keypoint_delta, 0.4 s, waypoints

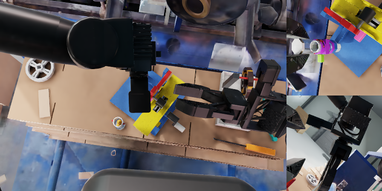R 83 582 148, -99 -7 15, 6 71 71, 62. L -12 657 283, -1 93 36, -100 0 -2, 32. Camera 773, 0 97 25, 100 0 0

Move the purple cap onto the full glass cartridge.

R500500500500496496500503502 L458422500587513462555487473
